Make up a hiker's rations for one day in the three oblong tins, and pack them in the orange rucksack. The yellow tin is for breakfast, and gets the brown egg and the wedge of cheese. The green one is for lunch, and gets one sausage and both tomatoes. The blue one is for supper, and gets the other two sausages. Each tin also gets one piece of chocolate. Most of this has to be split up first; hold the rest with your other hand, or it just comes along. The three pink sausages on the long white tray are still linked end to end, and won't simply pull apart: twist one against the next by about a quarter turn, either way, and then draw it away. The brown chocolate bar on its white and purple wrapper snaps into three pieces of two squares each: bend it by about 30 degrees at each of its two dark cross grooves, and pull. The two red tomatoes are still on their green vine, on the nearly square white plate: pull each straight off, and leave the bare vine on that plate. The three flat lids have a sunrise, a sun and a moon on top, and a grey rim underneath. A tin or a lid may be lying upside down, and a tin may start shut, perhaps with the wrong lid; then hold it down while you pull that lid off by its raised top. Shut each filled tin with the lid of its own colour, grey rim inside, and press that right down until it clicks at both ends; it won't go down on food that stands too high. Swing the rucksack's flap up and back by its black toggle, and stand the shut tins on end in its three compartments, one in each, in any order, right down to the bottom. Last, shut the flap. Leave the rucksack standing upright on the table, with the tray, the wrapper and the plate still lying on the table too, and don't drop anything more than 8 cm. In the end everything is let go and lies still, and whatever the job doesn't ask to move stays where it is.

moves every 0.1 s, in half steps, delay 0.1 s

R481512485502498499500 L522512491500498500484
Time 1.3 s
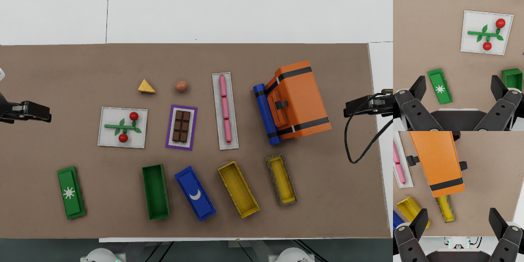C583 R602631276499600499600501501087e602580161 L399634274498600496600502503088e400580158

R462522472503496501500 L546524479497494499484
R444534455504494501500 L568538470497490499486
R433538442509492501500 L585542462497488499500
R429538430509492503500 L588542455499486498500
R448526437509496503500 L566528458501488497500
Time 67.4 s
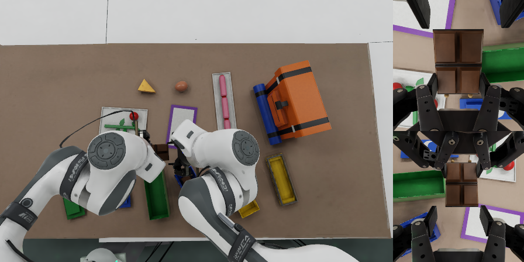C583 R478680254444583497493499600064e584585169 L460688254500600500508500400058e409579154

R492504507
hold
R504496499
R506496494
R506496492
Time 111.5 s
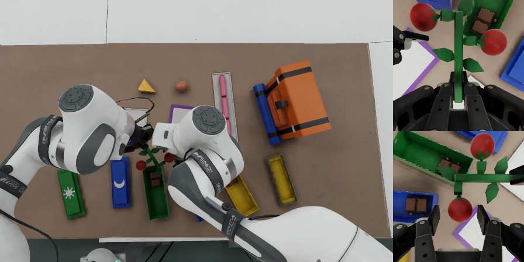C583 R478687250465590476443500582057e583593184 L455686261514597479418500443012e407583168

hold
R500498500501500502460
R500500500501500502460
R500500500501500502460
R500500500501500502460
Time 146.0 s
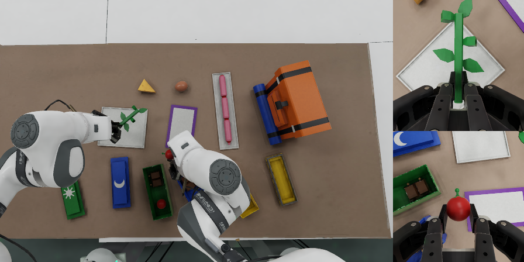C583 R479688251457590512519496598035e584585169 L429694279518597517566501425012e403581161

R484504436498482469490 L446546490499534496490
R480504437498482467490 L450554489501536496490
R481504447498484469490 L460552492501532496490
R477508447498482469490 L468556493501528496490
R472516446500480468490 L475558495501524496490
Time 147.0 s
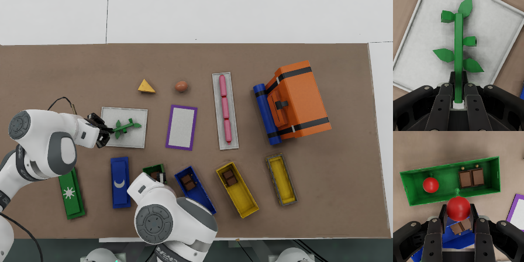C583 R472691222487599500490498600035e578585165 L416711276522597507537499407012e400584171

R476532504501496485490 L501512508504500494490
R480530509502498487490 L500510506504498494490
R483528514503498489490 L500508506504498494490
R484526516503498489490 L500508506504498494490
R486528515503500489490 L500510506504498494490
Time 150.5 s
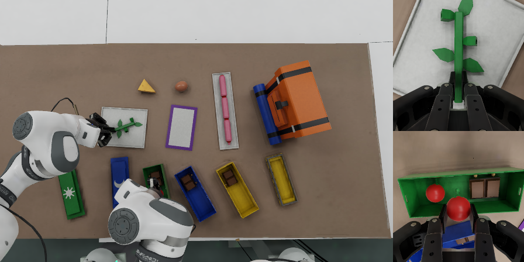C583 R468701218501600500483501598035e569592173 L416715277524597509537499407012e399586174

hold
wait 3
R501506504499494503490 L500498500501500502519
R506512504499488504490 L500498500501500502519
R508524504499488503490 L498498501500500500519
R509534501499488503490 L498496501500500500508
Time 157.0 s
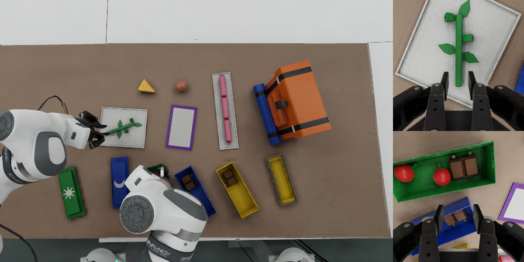C583 R478693229500600502496498600046e574589170 L413705276524597509537499407030e399583167

R536494554493542504500
R539496555493544504500
R532496548495540504500
R536496554495542504500
R537496557496544506500
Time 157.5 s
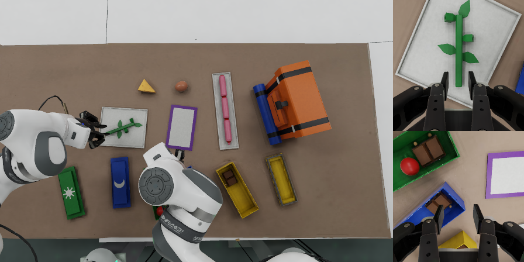C583 R487691241501600502521497598046e577588172 L413705276524597509537499407030e399583167

R530498549494538506500
R535500556494540506500
R539502561494544506500
R530504553496540506500
R531508557494542506500
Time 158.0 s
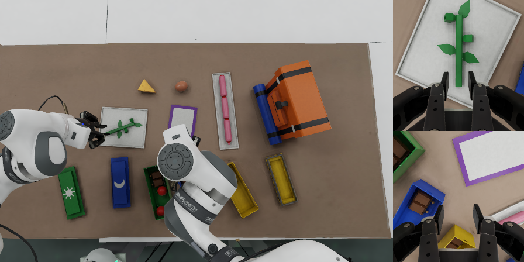C583 R497690253501600503544497590046e579588173 L413705276524597509537499407030e399583167

R532514561494544506500
R524516555494538506500
R527520563494540506500
R526524567494544506500
R520524561494538506500
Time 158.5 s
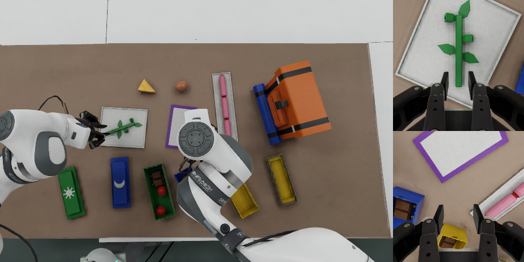C583 R506690263501600504564496577046e581589176 L413705276524597509537499407030e399583167

R521528567492540507500
R525530570492544507500
R518528563494540506500
R522532569494542506500
R523534572494544508500
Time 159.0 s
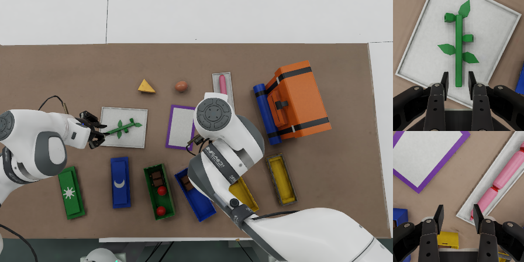C583 R515692274502600503581497559046e581592181 L413705276524597509537499407030e399583167

R518534563494538508500
R522538569494540508500
R525542572494544506500
R518540563496538506500
R516548564496536506500
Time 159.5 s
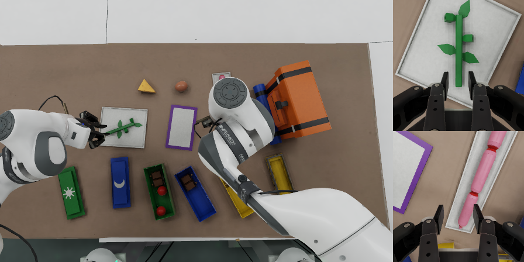C583 R524695285502600503593497537046e582596186 L413705276524597509537499407030e399583167

R513552559496534508500
R509552554496532508500
R505548549496528508500
R500546544496522508500
R495542537496518508500
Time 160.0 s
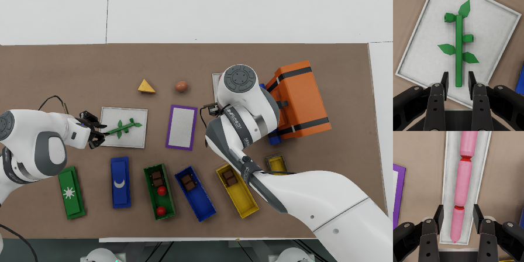C583 R530701294503600502598497520046e581600192 L413705276524597509537499407030e399583167

R491540532496516508500
R490536528498514507500
R491534524498512507500
R491534524498510507500
R491534524498510507500
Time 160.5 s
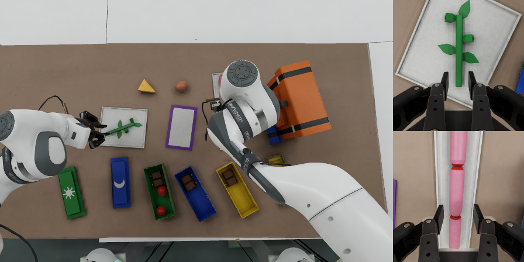C583 R532705297503600502599497514046e581603195 L413705276524597509537499407030e399583167

R489532525499510509500
R486530521499508509500
R485526519499508509500
R485524518499506509500
R482522516501506508500
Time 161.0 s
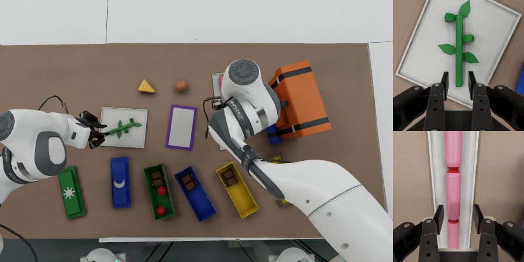C583 R533706298503600501599497511046e581604196 L413705276524597509537499407030e399583167

R482522516501506508500
R486522515500504506500
R491516511
R496508508
R497500505
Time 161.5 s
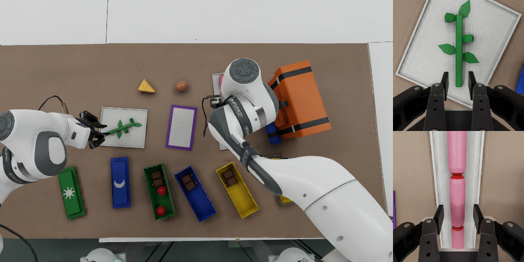C583 R531709300499600501600500509046e581606198 L413705276524597509537499407030e399583167

R498496501
R499494498
R501496496
R502498493
R502498493
R502498493
R502498493
R502498493
R502498493
R502498493
R502498493
R502498493
R502498493
R502498493
R502498493
R503496495
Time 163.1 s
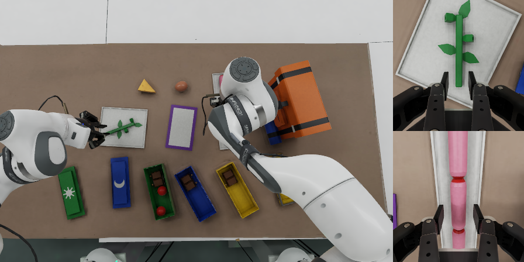C583 R530709300499600501600501508046e581607198 L413705276524597509537499407030e399583167

R501498497
hold
hold
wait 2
R500506500499498498505
R500512500499498498505
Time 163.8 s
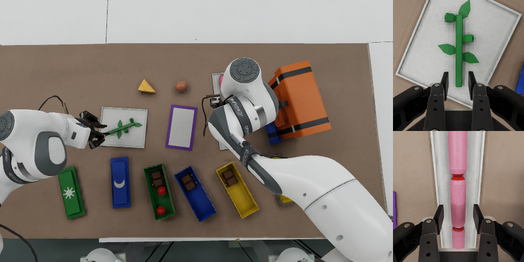C583 R531709300499600501600501509046e581606198 L413705276524597509537499407030e399583167

R500520500499498498505
R501526502
R499528504
R499526509
R498528513
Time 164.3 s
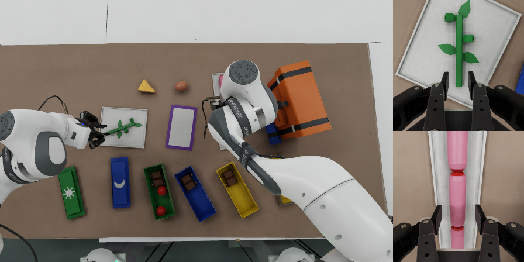C583 R531711298500600499600500509051e581606198 L413705276524597509537499407030e399583167

R497530516
R495532518
R494528521
R494524521
R495518523
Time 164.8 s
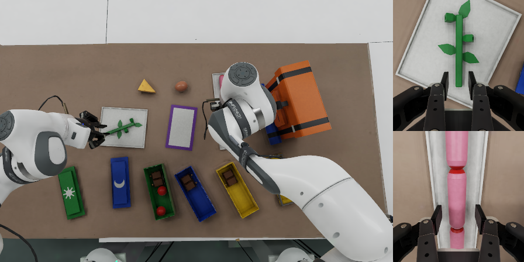C583 R531713297500600498600500510051e581607198 L413705276524597509537499407030e399583167

R495516523
R495516523
R495516523
R496514520
R499510515
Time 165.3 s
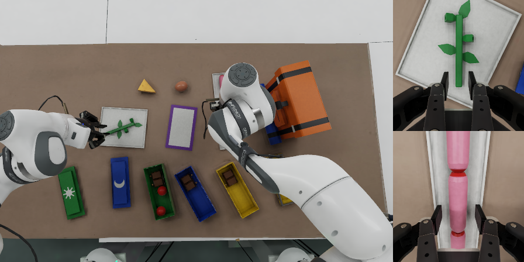C583 R531714298499600499600501510051e580607198 L413705276524597509537499407030e399583167

R500504513
R502498512
R503496510
R502496506
hold
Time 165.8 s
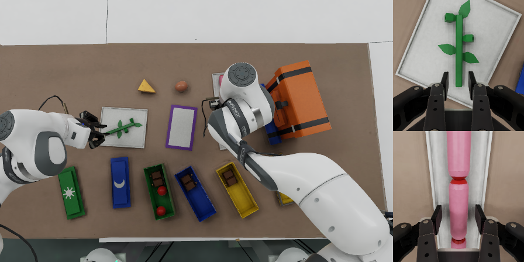C583 R530715300499600501600501510051e580609199 L413705276524597509537499407030e399583167

hold
R503500495
R503500495
R503500495
R503500495
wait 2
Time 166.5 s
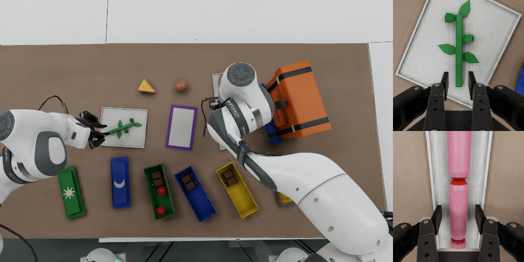C583 R530716300500600501599500510051e580609199 L413705276524597509537499407030e399583167

hold
hold
R502498499500502500460 L500500500500498500526
R500498500500502500460 L500500500500500500526
R500498500500502500460 L500500500500500500524
R500498500500502500465 L500500500500500500510
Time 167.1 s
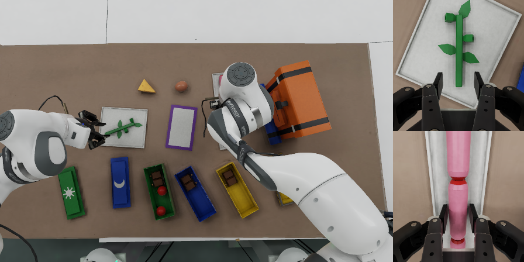C583 R531716300500600500599500510030e580609199 L413705276524597509537499407051e399583168

R500498500500500500474
R500498500500500500474
R500498500500500500474
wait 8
R499486496
R496472495
R486448482499500504490 L501500497
R473428467500500506490 L503498497500498500500
